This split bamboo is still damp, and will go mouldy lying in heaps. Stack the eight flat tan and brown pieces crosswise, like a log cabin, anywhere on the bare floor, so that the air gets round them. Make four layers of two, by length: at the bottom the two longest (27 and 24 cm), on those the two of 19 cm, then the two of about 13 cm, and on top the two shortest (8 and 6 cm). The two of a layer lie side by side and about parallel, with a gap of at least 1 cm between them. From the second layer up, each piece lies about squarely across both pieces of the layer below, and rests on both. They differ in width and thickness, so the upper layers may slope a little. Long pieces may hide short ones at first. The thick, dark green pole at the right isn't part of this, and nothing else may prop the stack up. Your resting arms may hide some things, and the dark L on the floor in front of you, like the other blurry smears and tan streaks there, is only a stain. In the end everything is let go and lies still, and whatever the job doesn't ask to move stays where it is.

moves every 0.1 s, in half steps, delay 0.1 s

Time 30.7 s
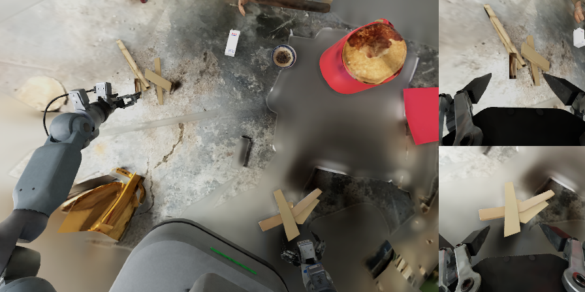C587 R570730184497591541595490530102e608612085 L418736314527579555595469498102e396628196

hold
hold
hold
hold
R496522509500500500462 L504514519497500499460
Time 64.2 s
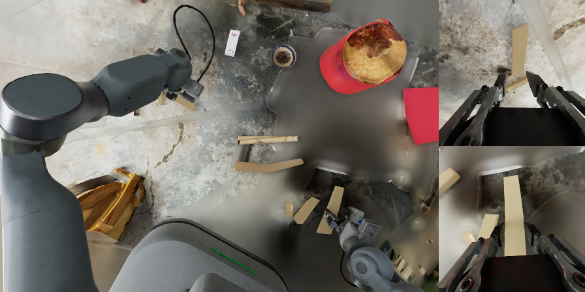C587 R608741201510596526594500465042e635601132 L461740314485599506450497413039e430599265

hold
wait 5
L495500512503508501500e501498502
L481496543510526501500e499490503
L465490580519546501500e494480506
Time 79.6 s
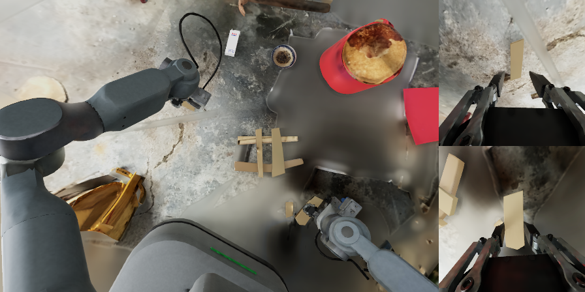C587 R584740202500600500577500436039e632606152 L466737309485598509450500413052e422608257

hold
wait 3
R497502520502504499490e494508510
R490502575507520496490e480528530
R473500639513544495490e458556556
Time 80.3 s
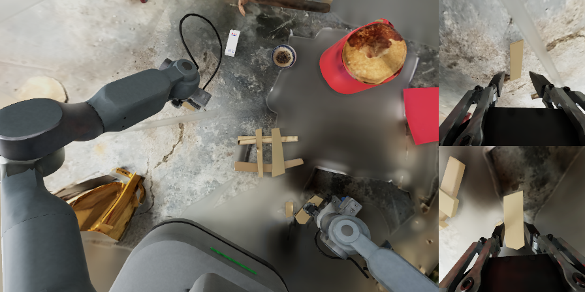C587 R584740205501600501574500433039e631608154 L466737309485598509450500413052e422608257

R448494672515562498490e437574572
R421490664507574505490e419584576
R396488633498580513490e405584572
R380486593489578520490e403574560
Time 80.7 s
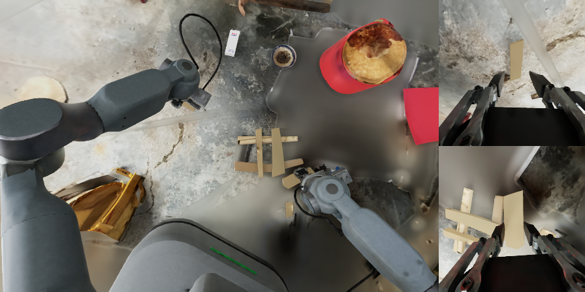C587 R572738236503600506537504407039e619621166 L466737309485598509450500413052e422608257

R388488554482564522490e416558543
R425492526487540517490e445536524
R470498508495516507490e479514507
R497504499
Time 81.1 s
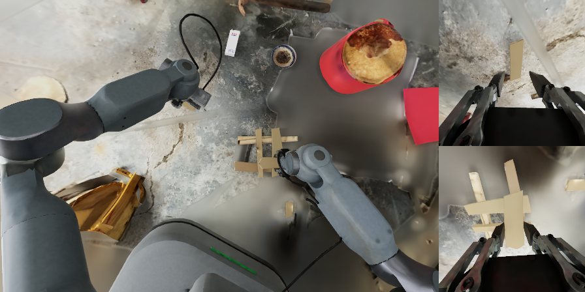C587 R553735247491600498500498400039e605631175 L466737309485598509450500413052e421608257

hold
hold
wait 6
R494516506 L497530502
R491532512 L491560505
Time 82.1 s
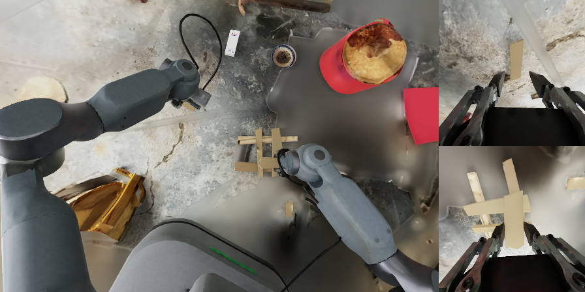C587 R553736247491600498499498400039e604632175 L466738309485598509450501413052e422609257

R490536510 L489568501
R498536504e466528492 L488552502
R502538499e465530487 L491540505
R497530495 L495528503
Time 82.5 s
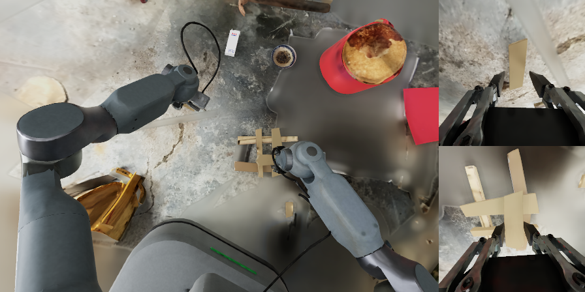C587 R551743249491600498500498400039e598635176 L465749310485599509450501413052e427614256

R502518499 L497520499
R502506503498500501514 L500510500500500500460
R501502502498500501510 L502504499500500500460
R501498502501500502509 L503500501500500500460
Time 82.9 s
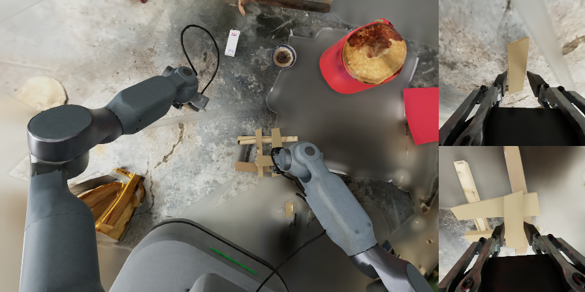C587 R551746248491600497499497400043e596637175 L464752310485598509450501413037e429616256

L503500501498500501469
L503500501498500501469
L504500500500500500469
hold
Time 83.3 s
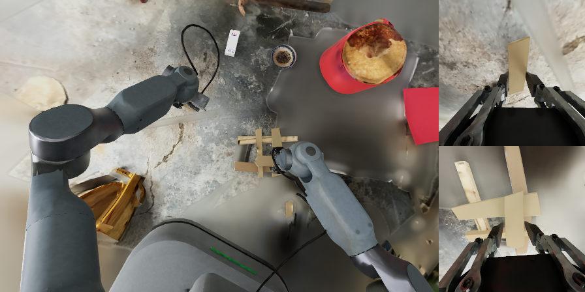C587 R551746249490599498499497400048e596637175 L464752310485598509451500413033e429616256

R500476500 L502476499
R500452500 L500452500
R508430486 L511426499
R513422470 L527416491
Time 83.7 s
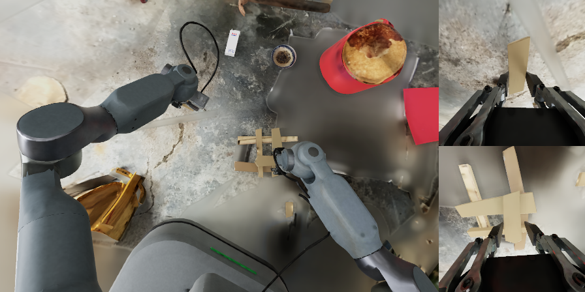C587 R551740247490599497499497400048e599636174 L464746309484598508451500413033e426613256

R510452476e528492473 L528446493
R498480497e504502491 L515480498
R496498500
L496498500
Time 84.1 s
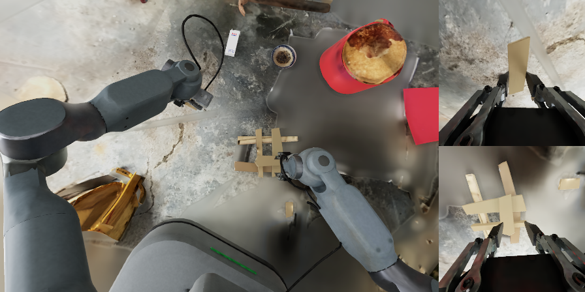C587 R553732244490599498499497400048e604634170 L468738308485599509450500413033e422608257

hold
hold
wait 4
R510502501502494496500e504496502
R535506505511478487500e517488497
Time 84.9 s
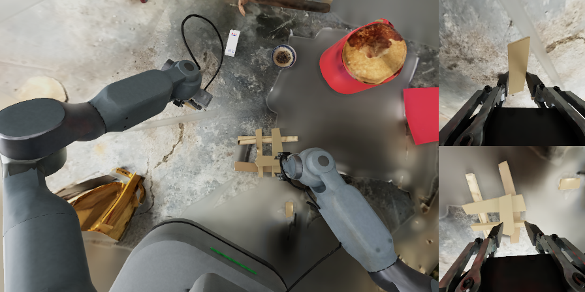C587 R553732244490600498500498400048e605634170 L467737308485598509450500413033e422608257

R561510507521456477500e536474491
R576508501524434470500e551460485
R570506486523418468500e562450479
R553506461520408470500e568442473
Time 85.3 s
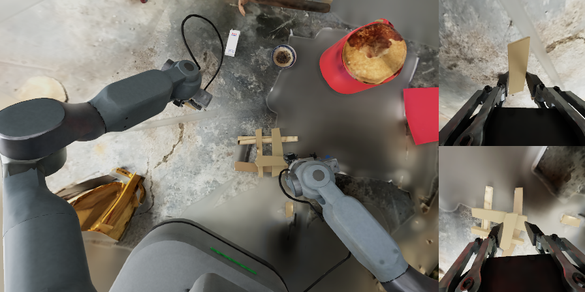C587 R566734246506599513537510408048e612628167 L467737308485598509450500413033e422608257

R532512422511400475500e566436467
R513516385499400482500e563434462
R502518354489408488500e556436461
R495516337483420494500e547440462
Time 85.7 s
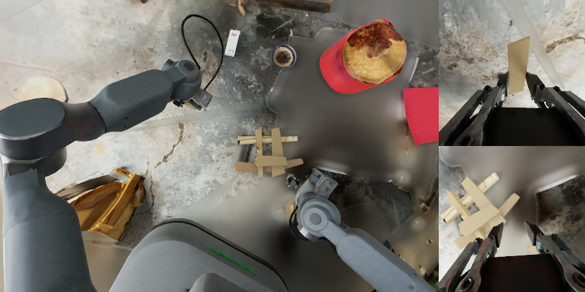C587 R572736230507597525589505455048e625616160 L467737308485598509450500413033e422608257

R493512338480434497500e538448465
R495506365481452499500e527460471
R497500414488472500500e515476482
R498498464496488500500e507488492
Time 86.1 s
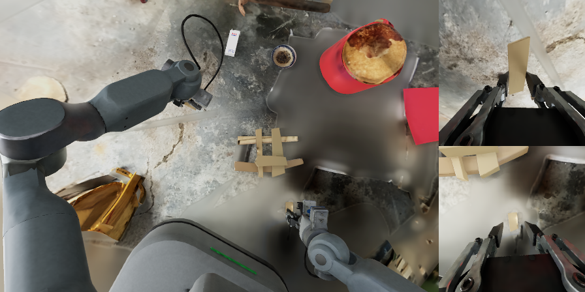C587 R571739202501599515600500496048e631607154 L467737308485598509450500413033e422608257

R500498491
hold
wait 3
L509502504502504499490e503500501
L534504515505518497490e513502506
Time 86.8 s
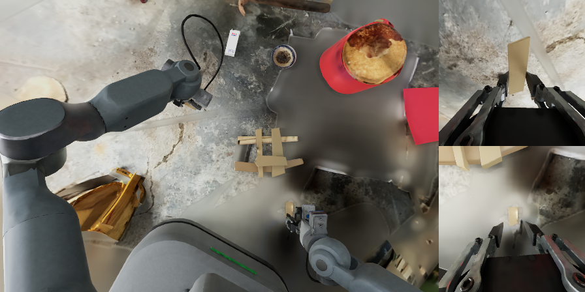C587 R571738199500599514600500499048e632606153 L467737308485598509450500413033e423608257

L578506527513538495490e530504513
L622504532518558492490e546506520
L663500525519574489490e560504526
L697494510521586488490e574500529
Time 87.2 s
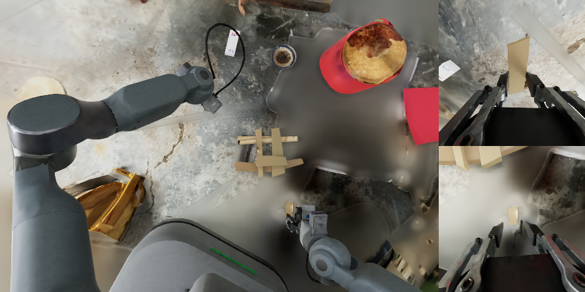C587 R571738199500599514600500499048e632606153 L484738315494597523426511434033e429609260

L724488486521598488490e585496532
L734482450516608488490e591490531
L727480413514614492490e597482530
L700482382511616496490e600474526
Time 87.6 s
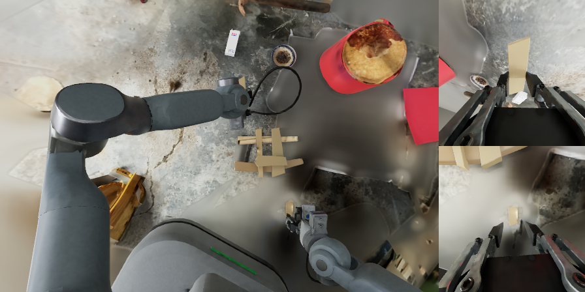C587 R571738199500599514600500499048e632606153 L529735310523592531403523502033e446607266

L661490354507616505490e601468523
L606498350505612513490e599464517
L556504360504604519490e595458513
L509510387506594527490e587456508
